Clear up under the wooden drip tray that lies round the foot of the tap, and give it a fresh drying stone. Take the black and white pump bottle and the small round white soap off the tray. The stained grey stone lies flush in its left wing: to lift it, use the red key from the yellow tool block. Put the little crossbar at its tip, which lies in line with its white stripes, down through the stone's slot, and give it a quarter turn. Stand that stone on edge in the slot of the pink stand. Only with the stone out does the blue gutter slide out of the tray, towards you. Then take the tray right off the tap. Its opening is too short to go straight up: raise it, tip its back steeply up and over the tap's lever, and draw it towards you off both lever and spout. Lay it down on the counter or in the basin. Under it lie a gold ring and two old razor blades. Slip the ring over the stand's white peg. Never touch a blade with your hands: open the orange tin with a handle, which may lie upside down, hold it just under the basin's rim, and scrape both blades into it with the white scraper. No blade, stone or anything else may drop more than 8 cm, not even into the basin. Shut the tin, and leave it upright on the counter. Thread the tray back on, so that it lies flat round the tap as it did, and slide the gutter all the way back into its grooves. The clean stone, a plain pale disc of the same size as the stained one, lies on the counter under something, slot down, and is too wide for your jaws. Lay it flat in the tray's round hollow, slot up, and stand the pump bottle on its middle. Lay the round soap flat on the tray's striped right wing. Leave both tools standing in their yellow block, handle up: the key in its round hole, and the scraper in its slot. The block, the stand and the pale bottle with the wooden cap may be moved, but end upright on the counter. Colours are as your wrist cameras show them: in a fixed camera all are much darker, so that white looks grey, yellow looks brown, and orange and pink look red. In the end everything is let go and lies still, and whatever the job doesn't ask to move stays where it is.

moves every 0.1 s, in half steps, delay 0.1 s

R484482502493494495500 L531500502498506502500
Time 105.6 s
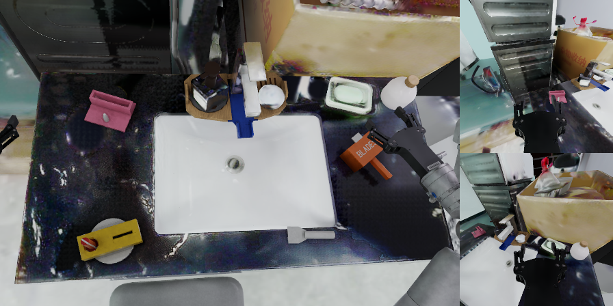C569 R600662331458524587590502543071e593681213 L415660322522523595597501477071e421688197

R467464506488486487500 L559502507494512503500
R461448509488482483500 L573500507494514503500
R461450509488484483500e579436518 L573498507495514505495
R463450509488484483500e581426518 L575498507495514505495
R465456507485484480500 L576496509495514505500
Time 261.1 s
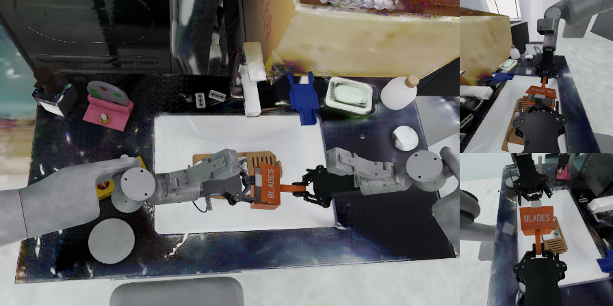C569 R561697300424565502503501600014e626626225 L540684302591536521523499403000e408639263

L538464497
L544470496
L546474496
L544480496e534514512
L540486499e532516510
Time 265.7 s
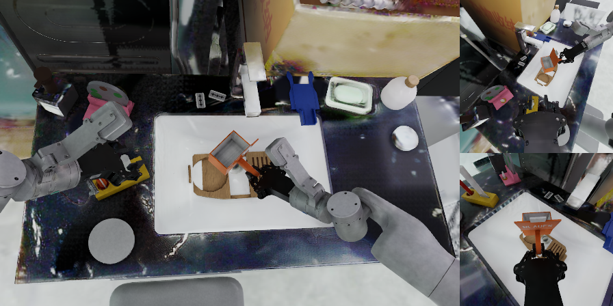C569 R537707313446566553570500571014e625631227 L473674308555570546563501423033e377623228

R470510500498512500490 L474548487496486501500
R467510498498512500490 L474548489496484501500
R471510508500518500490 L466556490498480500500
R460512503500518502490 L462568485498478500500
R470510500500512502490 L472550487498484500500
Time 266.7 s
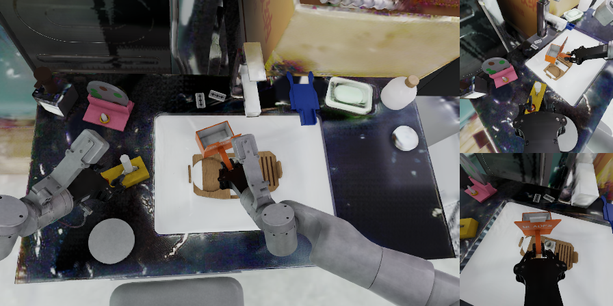C569 R523714320476566571594498534014e612653240 L464690305544571555578500437033e375626219

R458508505499514504490
R469510512500522502490
R459510507500520502490
R472508502500510502490
R478506503500508502490
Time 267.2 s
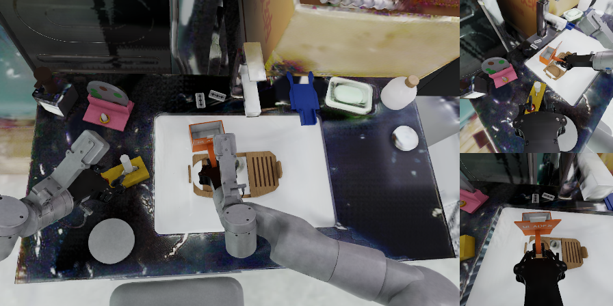C569 R515716322485566574598500520014e600664246 L464690305544571555578500437033e375626219

R484506504500512500490
R478506503498510502490
R480504503500508502490e467530498
R484504504500510500490e467530494
R484508500498510500490
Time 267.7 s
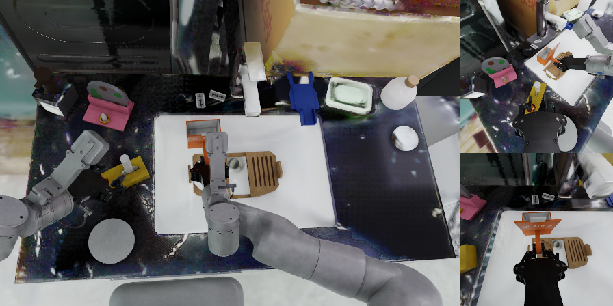C569 R513717324493566575600499510014e594669247 L464690305544571555578500437033e375626219

R482506502500508502490
R488504502
R492502499
hold
hold
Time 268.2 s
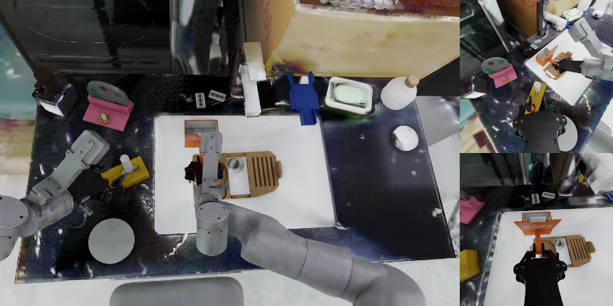C569 R510718324495566575600500506014e589672247 L464690305544571555578500437033e375627221

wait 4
L507502507498486500500
L514504514498472500500
L526504513500470498500
L526506513500470498500
L524506513500476500500
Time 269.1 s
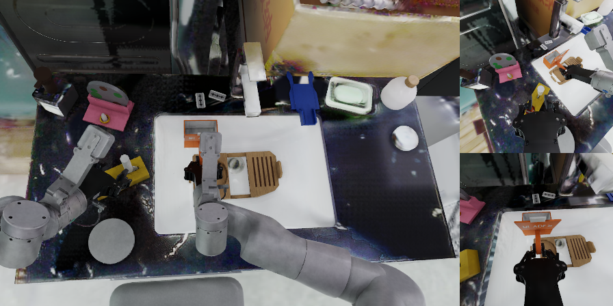C569 R510718324495565575600500506014e589672247 L465692309529571564591500458033e378630227

L520502514500484500500
L514502512500488498500
L507502509500492498500
L507502509500494500500
L506500513500494500500
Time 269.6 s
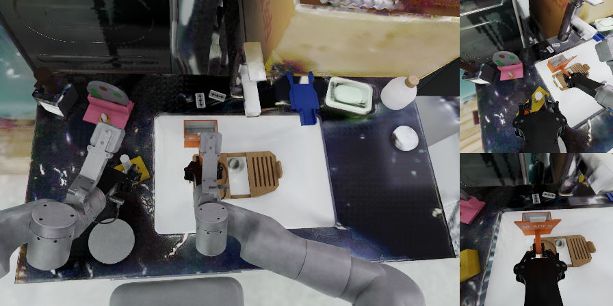C569 R510718324495565575600500506014e589672247 L468693311522571566595501467033e382634235

L508500515500494500500
L506500513500494500500
L505500507500496498467e507514505
L502500504500498498467e502512500
L500500502500500500480
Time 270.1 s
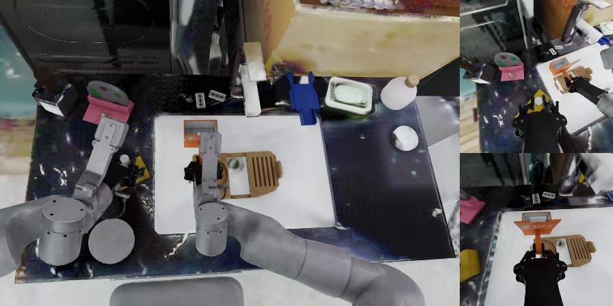C569 R510718324495565575600500506014e589672247 L469693313520571567596500471017e383636238

L500500502500500500484
L500500502500500500484
L500500502500500500484
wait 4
R502506514 L500488500
R501512526 L500474500
R499506526 L500462502
R499498520 L500460502
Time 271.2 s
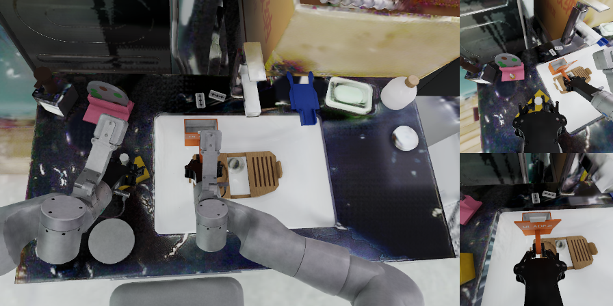C569 R510720327495566575600500506014e588673247 L469689313520572567596500471017e384636239

R498496512 L511460523502504500490
R499496506e493510493 L524460545502506500490
R501496504e493512489 L536476560502510500490
R501496504 L542494561502512500490
R501496504 L538504558500512500490
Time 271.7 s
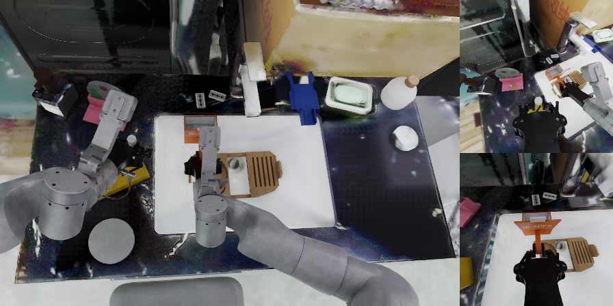C569 R510720328495566575600500506014e587674247 L475683324524571566594500465017e388635245

R501496504 L538508558500512500490
R501496504 L538508560500512500490e537518538
R501496504 L539508555500512500490e539518535
R501496504 L539508555500512500490
R501496504e493510491 L540508559500512500490
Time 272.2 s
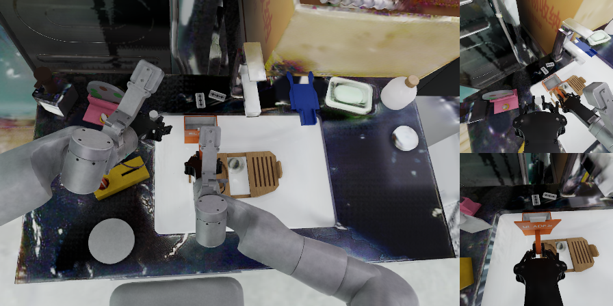C569 R510720328495566575600500506014e587674246 L485686338532571562589500455017e397637255

R501496504e493512489 L538506558500512500490
R499498504 L537508556500512500490
R501498504 L540508559500512500490
R501496504 L537508556500510502490
R501496504 L537506556500510502490
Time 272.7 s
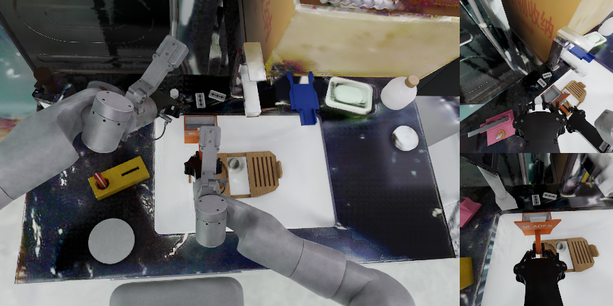C569 R510720328495566575600500507014e586676244 L496688354539572558583500444017e410636265

R501496504 L540506557500512500490e556500531
R501496504e493512489 L535506554500512500490e556500527
R501496504e490512487 L522504533500506500490
R501498504 L515502526500504500490
R501498504 L518502528500506500490
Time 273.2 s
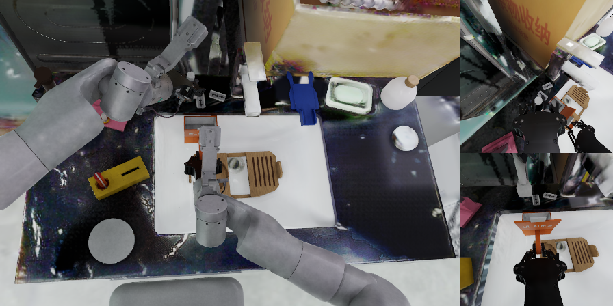C569 R510720328495566575600500507014e586677243 L503690363543572555579500438017e420635270

R501496504 L518500528502506500490
R501496504 L515500522
R501496504e491510491 L512502519500504500490
R501496504e491512489 L512500515
R501498504 L508498513
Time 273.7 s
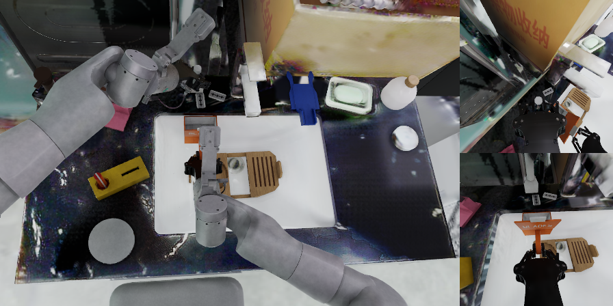C569 R510720328495566575600500507014e585678242 L506691369545572553576499435017e426634273

R501498504 L507498511502502502490
R501496504 L508498513502504500490
R501496504 L510498513
R501496504e491510491 L505498509
R501496504e491510491 L504498503
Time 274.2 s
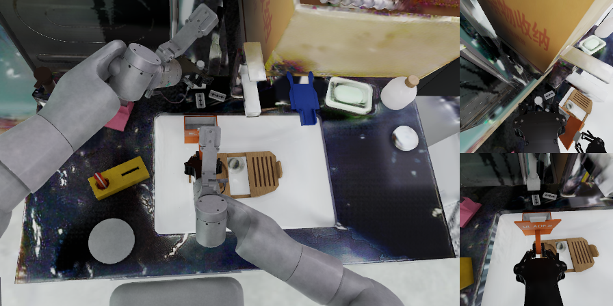C569 R510720328495566575600500507014e585678241 L508691371546571553575500434017e430633274

R499498504
R501496504
R501496504
R501496504
R501496504
R501496504
R501496504
R501496504
R501496504
R501496504
R501496504
R501496504
R501494504 L500508498
R501492506 L500518498
R501492506 L500520498
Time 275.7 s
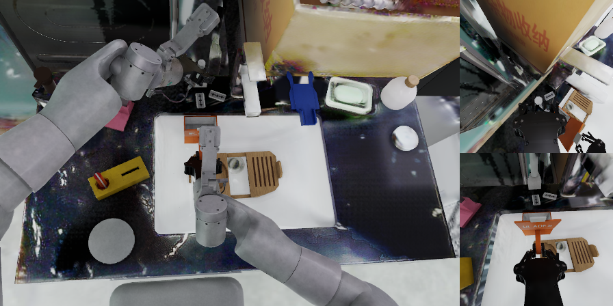C569 R510720328495566575600500507014e584680239 L508692372546571553575500434017e430633274

R501492506 L500514498
R501494506e489510491 L500508500
R501494506e486512488 L498510500
R501494504 L498508488
R501494504 L501506476
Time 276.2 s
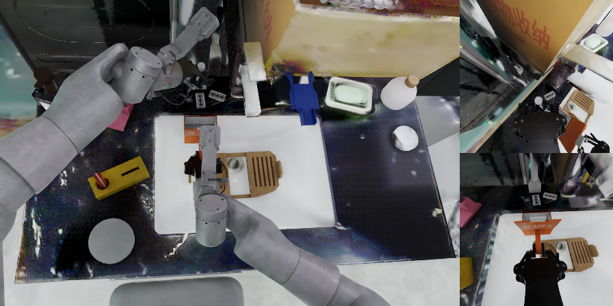C569 R510720328495566575600500507014e583681238 L508694371546571553575501434017e430634273

R501494506 L500504472
R501494506 L500502472
R501494504e489510489 L500502472
R501494504e486512488 L500504472
R501494504 L500504470
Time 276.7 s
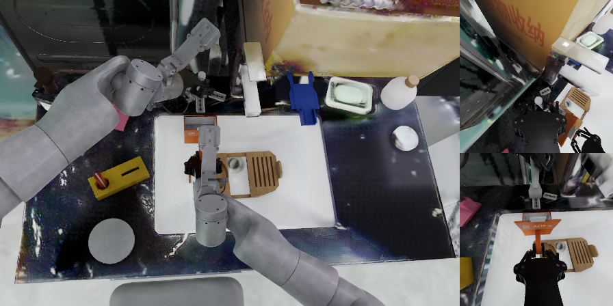C569 R510720328495566575600500507014e582682237 L509694364546571553575501434017e425636272

R501494506 L500504470
R501494506 L502504471
R501494504 L501504474
R501494504e486510488 L501504474
R501494506e484512486 L499504474
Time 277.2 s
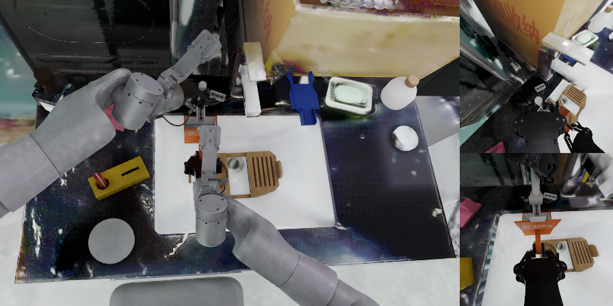C569 R510720328495566575600499507014e581683235 L509694358546571553575501434017e421638270

R501494504 L501502474
R501494504 L499500476e491518491
R501494506 L500500486e495516493
R501494506 L499496494
R501494504e487508490 L498490498
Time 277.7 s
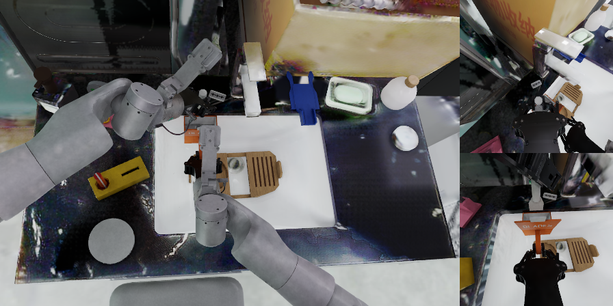C569 R510720328495566575600500507014e579684233 L509694354546571553575500434017e418640268

R501494504e484510486 L498486498
R501494504 L498484500
R501494504 L498484500
R501494506 L498488500
R501494504 L498494500
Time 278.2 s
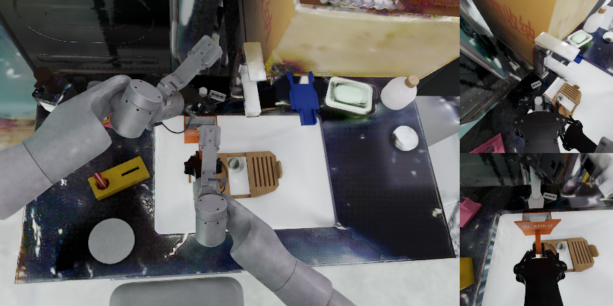C569 R510720328495566575600500507014e578685231 L509691354547571553575500434017e418639268

R501494504e491504495
R501494506e491504495
R501494504
R501494504
R501494504
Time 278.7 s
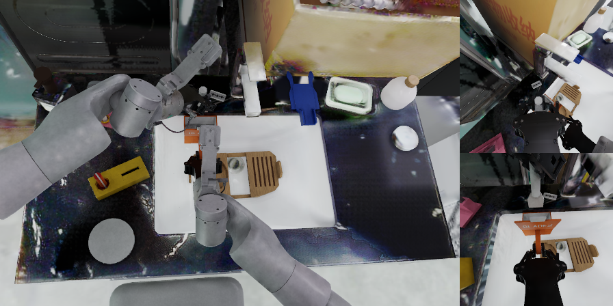C569 R510720328495566575600500507014e578686230 L509690354546571553575500434017e420638269

R501494506
R501494506
R501494504
R501494504
R501494504
R501494506
R501494506
R504496498 L513500527
R507496489 L527500553
R523498491 L534500562
R536502495e517500478 L527500555
R536500501e513502478 L519500542
R526504497 L516500534
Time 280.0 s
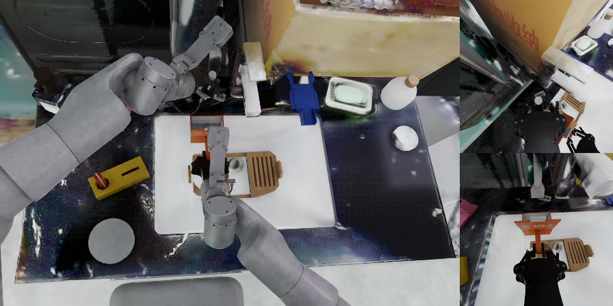C569 R516719328495565576600500506014e580685227 L515690366547571553575500434017e431636273

R520502497 L514502530
R518500500 L511500525500502502490
R514500500 L509500521
R510502499 L508498517
R508502499e497504490 L508500513
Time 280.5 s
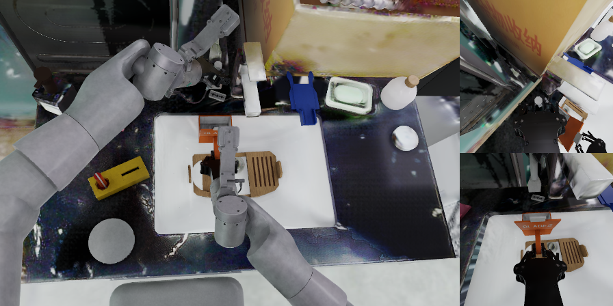C569 R520719328495565576600500506014e583685225 L518691372546572552575500434017e439634275

R508502499e497504490 L508500513
R503502496 L505500511
R500500500 L503500506
R499500508
R499500506
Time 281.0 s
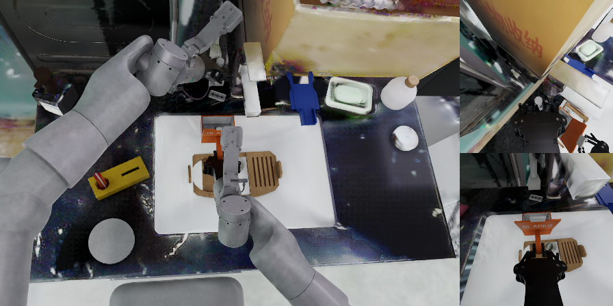C569 R521719328495565575600500506014e583685224 L519691374546572552575500434017e442633275

hold
hold
hold
L500508500
L500518500
L500518500
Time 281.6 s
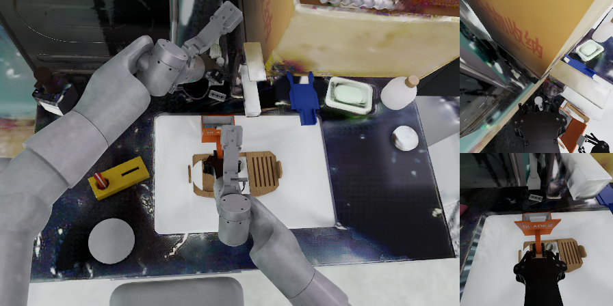C569 R521719328495566575600500506014e583685225 L519692374546571553575501433017e443633275

L500514498
L500508498
L500510498
L501506490
L501504478
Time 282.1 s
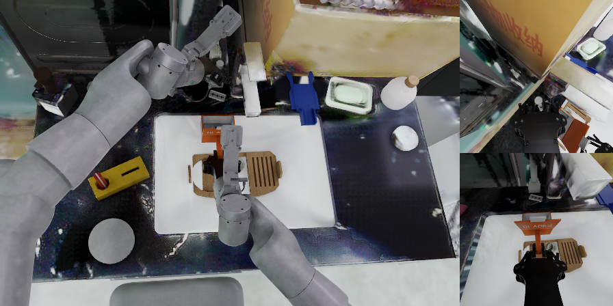C569 R521719329495566575600500506014e583685225 L519694373546571553575501433017e442635275

L500504472
L500504472
L502504471
L502504471
L502504469
